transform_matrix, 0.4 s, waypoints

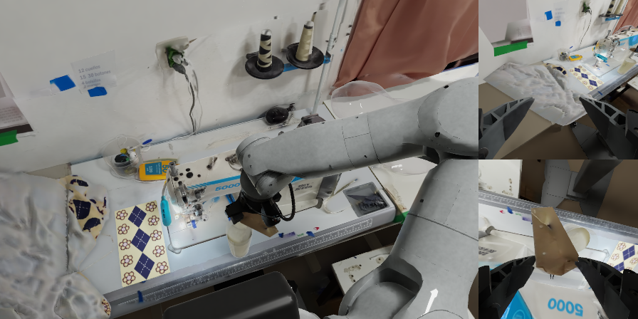R 354 -131 170, 14 3 -99, -20 98 0, 70. L 260 509 268, 71 -40 -59, -50 -86 -2, 79. Camera -2 9 892, 57 -18 -80, -31 -95 0
right matrix: -0.970 -0.202 0.138 0.354 -0.200 0.979 0.029 -0.131 -0.141 0.001 -0.990 0.170; gripper: 0.070
left matrix: 0.497 -0.503 0.707 0.260 -0.311 -0.864 -0.396 0.509 0.810 -0.023 -0.586 0.268; gripper: 0.079

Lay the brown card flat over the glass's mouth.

right matrix: -0.969 -0.206 0.136 0.344 -0.205 0.978 0.027 -0.114 -0.139 -0.001 -0.990 0.166; gripper: 0.063
